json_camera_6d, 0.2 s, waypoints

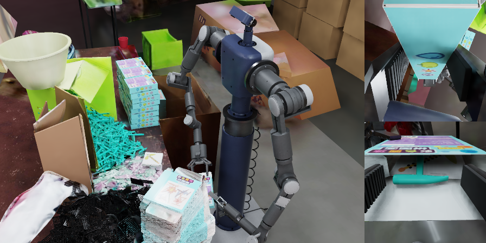R 100 307 2039, 3 84 -54, -97 16 19, 71. L 157 394 1958, -66 -49 57, -24 -58 -77, 35. Camera 1329, 0 -83 -56
{"right": {"position": [0.100, 0.307, 2.039], "rotation": [-0.242, -0.514, -0.823, -0.970, 0.157, 0.187], "gripper": 0.071}, "left": {"position": [0.157, 0.394, 1.958], "rotation": [-0.713, 0.649, -0.263, -0.244, -0.583, -0.775], "gripper": 0.035}}

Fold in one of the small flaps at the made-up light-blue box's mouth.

{"right": {"position": [0.094, 0.297, 2.049], "rotation": [-0.241, -0.518, -0.821, -0.970, 0.157, 0.185], "gripper": 0.073}, "left": {"position": [0.155, 0.390, 1.958], "rotation": [-0.713, 0.651, -0.259, -0.245, -0.578, -0.778], "gripper": 0.032}}
